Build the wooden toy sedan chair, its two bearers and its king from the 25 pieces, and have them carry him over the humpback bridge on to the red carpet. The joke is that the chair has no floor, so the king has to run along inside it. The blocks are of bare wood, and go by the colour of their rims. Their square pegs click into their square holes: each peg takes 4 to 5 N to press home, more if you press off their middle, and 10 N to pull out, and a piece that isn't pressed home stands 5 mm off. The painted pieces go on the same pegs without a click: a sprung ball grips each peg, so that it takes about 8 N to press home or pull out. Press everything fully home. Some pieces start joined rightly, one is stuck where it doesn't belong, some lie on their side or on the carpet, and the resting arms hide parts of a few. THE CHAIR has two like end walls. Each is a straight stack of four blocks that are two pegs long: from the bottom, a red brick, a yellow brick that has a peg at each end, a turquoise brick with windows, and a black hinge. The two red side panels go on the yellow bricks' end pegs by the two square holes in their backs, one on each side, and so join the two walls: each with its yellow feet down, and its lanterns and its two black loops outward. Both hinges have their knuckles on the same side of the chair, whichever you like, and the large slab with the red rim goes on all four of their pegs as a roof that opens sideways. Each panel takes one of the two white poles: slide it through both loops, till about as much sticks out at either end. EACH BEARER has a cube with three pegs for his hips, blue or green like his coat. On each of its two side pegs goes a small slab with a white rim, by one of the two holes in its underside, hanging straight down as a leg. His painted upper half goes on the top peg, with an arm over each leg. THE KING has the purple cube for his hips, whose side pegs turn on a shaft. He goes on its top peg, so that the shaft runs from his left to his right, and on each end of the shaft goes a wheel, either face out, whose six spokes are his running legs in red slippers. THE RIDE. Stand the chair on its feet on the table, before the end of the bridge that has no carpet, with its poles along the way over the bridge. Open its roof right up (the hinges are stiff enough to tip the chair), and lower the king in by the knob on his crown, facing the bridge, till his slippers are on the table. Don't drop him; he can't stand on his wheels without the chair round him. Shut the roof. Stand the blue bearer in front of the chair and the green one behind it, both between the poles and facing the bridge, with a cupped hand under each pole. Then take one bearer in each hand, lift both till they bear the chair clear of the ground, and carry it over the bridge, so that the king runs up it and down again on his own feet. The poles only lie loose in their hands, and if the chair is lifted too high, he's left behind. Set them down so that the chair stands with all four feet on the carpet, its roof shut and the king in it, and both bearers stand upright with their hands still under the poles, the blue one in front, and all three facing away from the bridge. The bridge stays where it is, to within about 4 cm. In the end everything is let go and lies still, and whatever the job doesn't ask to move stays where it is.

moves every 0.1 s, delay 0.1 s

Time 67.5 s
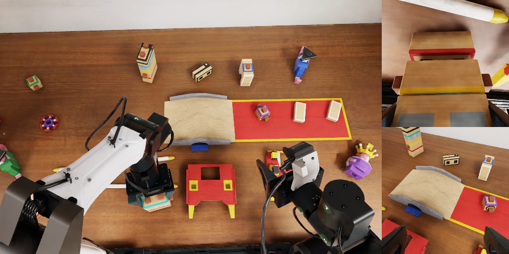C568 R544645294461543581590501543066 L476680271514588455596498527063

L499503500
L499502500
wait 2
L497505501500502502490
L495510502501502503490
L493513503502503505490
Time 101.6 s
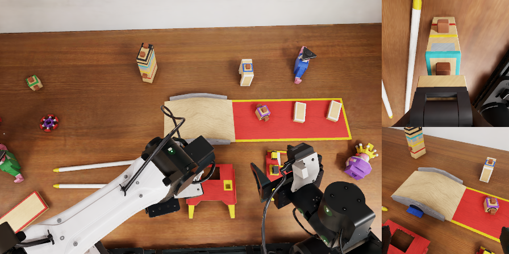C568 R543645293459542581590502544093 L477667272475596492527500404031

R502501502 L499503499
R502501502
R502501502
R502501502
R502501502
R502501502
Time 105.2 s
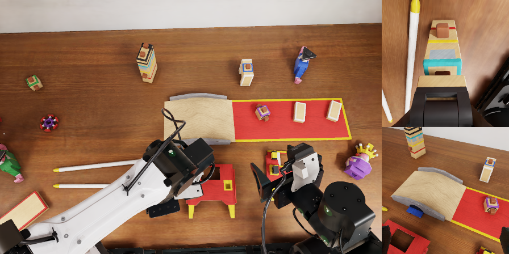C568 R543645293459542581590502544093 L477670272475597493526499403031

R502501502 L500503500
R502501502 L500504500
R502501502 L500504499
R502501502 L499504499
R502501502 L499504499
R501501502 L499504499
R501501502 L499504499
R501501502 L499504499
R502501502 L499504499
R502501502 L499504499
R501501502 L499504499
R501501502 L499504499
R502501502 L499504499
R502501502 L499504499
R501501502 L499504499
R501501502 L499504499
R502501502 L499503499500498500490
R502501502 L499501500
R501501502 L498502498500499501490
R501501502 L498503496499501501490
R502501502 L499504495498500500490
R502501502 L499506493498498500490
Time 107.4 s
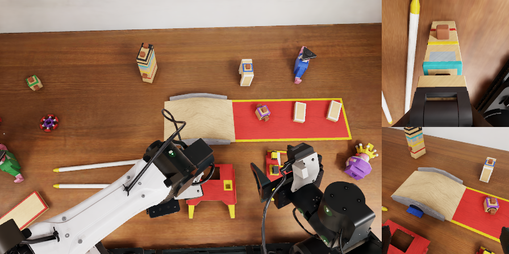C568 R543645293459542581590502544093 L477670272475597493526500403031

R502501502 L501505495498499499490
R501501502 L503502498499500499490
R501501502 L502502497
R502501502 L501502497
R502501502 L501501499499499500490
R501501502 L502499502
R501501502 L502499502
R501501502 L503499501
R502501502 L503499501
R502501502 L503499501
R502501502 L503499501
R501501502 L503499501
R501501502 L503499501
R501501502 L503499501
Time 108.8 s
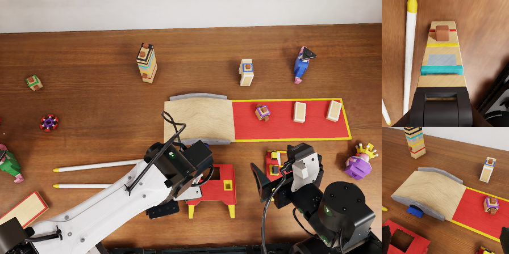C568 R543645293459542581590502544093 L477672272474596492526499403031

R502501502 L503498501
R502501502 L503498501
R502501502 L503498501
R501501502 L503498501
L503499501
L504503500
R502501502 L504507499499499498490
R502500502 L504510498
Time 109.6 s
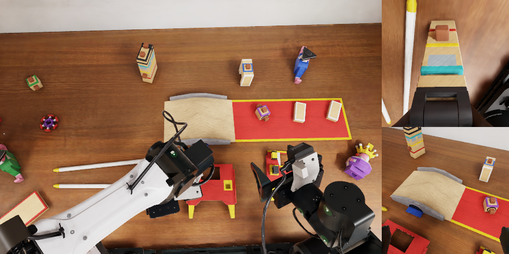C568 R543645293460542581590502544093 L477672272473596492526499403031

R501500501 L504512497497499498490
L504515494496499498490
L505517493495499498490
L503516492495499499490
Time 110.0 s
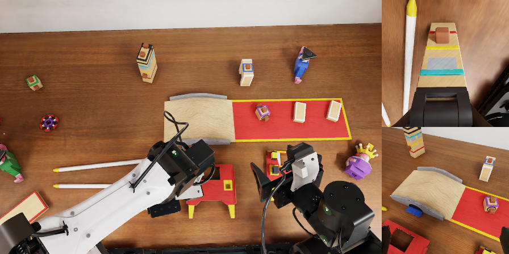C568 R543645293460542581590502544093 L478673272474596492526499403031

L503516492495499499490
L501510494497499499490
L500505496498499499490
L500502497499499499490
L500500498500500499490
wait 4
R500499500500500500482 L502498500501492497490
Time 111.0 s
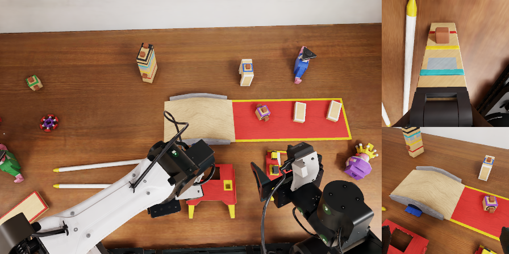C568 R543645294460543581590502543093 L478673272474596492526499403031

R500499500500500500482 L503496502501484495490
R500499500500500500491 L506492505502472491490
L509489508503462488490
L511484511504457486490
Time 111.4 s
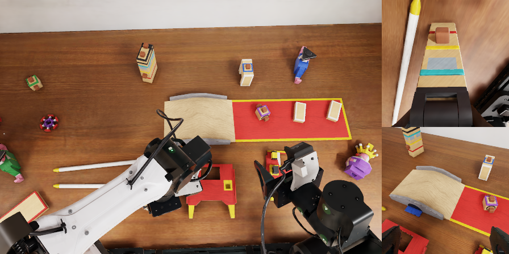C568 R543645294460543581590502543076 L477673273478597488540498408031

L514480511504454485490
L515475513504453483490
L515472515503453484490
R488497502503493498500 L513470517503453484490
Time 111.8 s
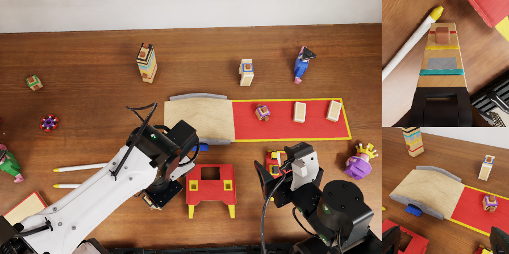C568 R543645294460543581590502543076 L478670276494598483575493434031

R477495504506487496500 L513469517502453484490
R459494504511477493500 L511467517500453484490
R446496501514469489500 L511465518499453483490
R438503495516465487500 L510463518498453483490
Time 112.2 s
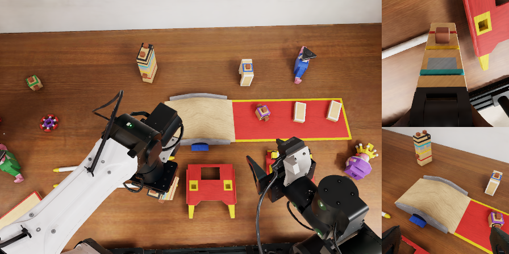C568 R536641297452536580585496553076 L480665281513598484595483475031

R436510489517463486500 L509461517498454482490
R438513483518464486500 L507459518497454482490
R440513479518466487500 L506457518496454481490
R448513479516471489500 L505456519494455481490
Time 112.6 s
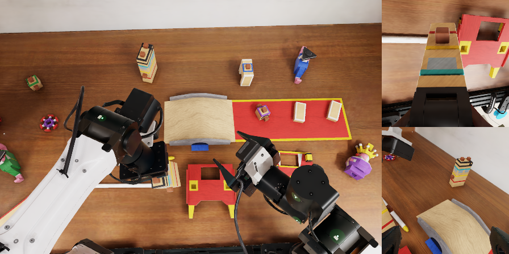C568 R515639296430527566561475575076 L480658285532594490593471521031

R455515481514475491500 L504455518493456480490
R468515486510483494500 L502454516493459480490
R476514490507488495500 L501454514493461480490
R486513492503492496500 L501456512495467481490
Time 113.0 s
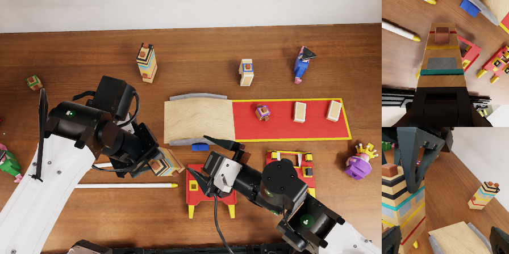C568 R501641294419525553542461582076 L479649291548588499570463561031

R491511493502494497500 L501460510496472482490
R494505493502495499500 L502466507498479486490
R496504492501495499500 L502470505499485488490
R497504492501496499500 L503473503501490491490
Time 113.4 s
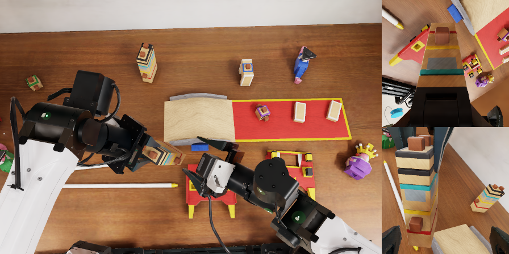C568 R498643294418526551539459583076 L478643293557582507546461580031

R497504492501496499500 L502475502503493492490
R497504492501496499500 L502478501504495494490
R497504493501496499500 L501479501505497495490
R497504493501496499500 L501480500506498496490
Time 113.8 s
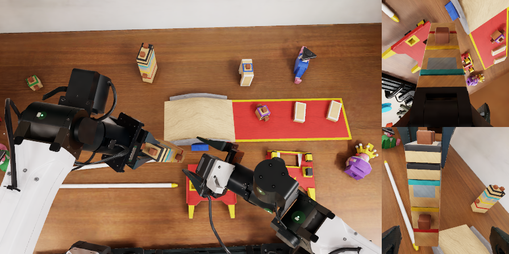C568 R498643294418526551539459583076 L478642294559580508539463584031

R497504493500496499500 L501480501506498496490
R497504493500496500500 L501480500506498496490
R497504493500496500500 L501481500506498496490
R497504493500496500500 L501481500506499496490
